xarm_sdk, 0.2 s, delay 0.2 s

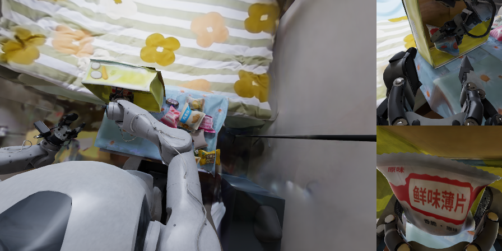R 423 224 51, 49 46 -74, 17 -89 -43, 105. L 239 350 147, 84 -54 1, -54 -84 0, 55. Camera 215 -202 868, 14 3 -99, 19 -98 0
right.set_servo_cartesian([422.8, 224.0, 51.3, -149.8, -30.9, -5.6])
right.set_gripper_position(742)
left.set_servo_cartesian([239.0, 350.2, 147.3, 23.0, -89.3, 124.5])
left.set_gripper_position(387)

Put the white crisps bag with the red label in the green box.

right.set_servo_cartesian([422.6, 224.5, 51.6, -149.9, -30.9, -5.6])
right.set_gripper_position(844)
left.set_servo_cartesian([239.0, 350.2, 147.3, 22.1, -89.2, 125.6])
left.set_gripper_position(389)
